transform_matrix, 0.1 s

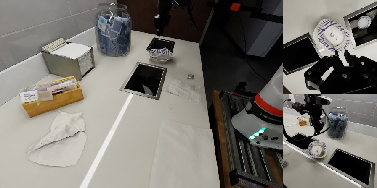R 518 -279 165, -1 0 -100, 34 94 0, 24. Camera 368 510 402, 19 -73 -66, -94 -34 10
matrix: -0.941 0.337 -0.008 0.518 0.337 0.941 0.002 -0.279 0.008 -0.001 -1.000 0.165; gripper: 0.024

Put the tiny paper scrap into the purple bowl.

matrix: -0.942 0.337 -0.006 0.516 0.337 0.942 0.001 -0.279 0.006 -0.001 -1.000 0.166
